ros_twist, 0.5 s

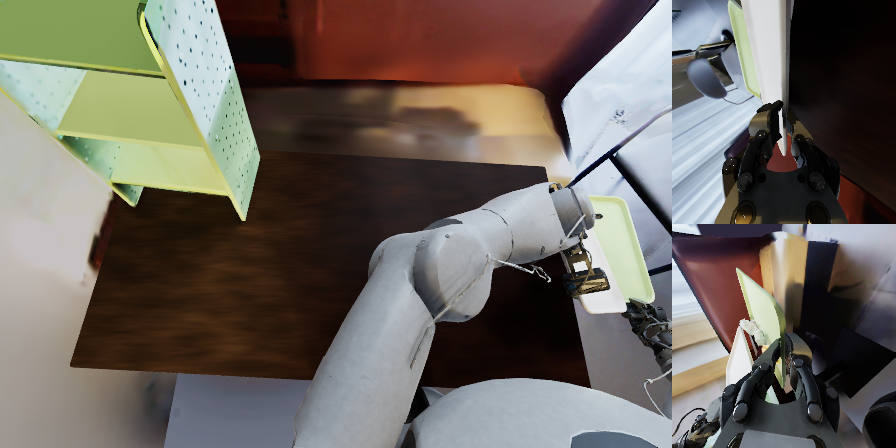R 319 -558 -20, 87 -5 -49, -49 0 -87, 5. L 407 -296 139, 9 -58 -81, -11 80 -59, 4. Camera 138 215 866, 39 -2 -92, 1 -100 3

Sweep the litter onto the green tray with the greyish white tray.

right_twist: {linear: {x: 0.000, y: 0.000, z: 0.000}, angular: {x: 0.00, y: 0.00, z: 0.00}}
right_gripper: {position: 0.000}
left_twist: {linear: {x: -0.012, y: 0.149, z: -0.007}, angular: {x: 0.02, y: 0.00, z: 0.00}}
left_gripper: {position: 0.000}
